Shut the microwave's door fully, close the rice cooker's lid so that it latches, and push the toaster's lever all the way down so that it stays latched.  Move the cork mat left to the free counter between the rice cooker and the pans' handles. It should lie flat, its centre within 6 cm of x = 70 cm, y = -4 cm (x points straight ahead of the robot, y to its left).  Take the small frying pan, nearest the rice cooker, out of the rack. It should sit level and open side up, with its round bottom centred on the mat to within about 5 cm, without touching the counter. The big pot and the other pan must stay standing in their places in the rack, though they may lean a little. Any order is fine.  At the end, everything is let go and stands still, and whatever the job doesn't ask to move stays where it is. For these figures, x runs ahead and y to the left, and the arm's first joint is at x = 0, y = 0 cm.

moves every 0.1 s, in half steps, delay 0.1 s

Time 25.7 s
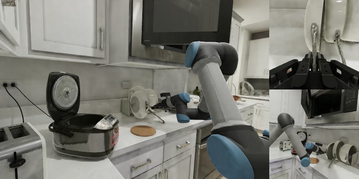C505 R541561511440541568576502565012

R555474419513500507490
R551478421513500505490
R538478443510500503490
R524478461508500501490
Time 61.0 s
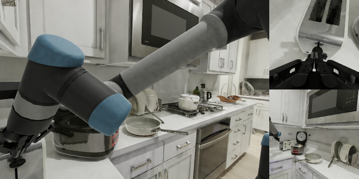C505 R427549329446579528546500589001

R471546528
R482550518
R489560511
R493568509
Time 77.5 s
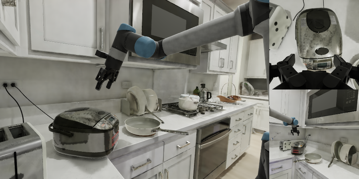C505 R461516409461591514532500595085

R500504498
R500504498
R500504498
R500504498
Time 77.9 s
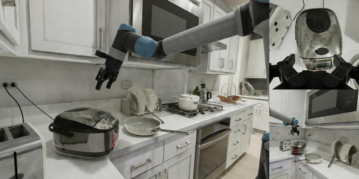C505 R461516409460591514532500595085

R500504498
hold
hold
hold
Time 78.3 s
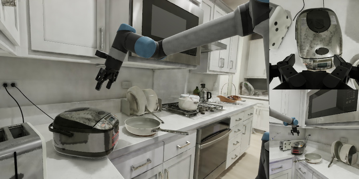C505 R461517409461591514532500595085

hold
hold
hold
hold
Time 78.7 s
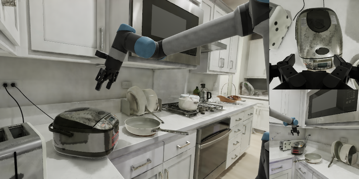C505 R461517408461591514532500595085

done
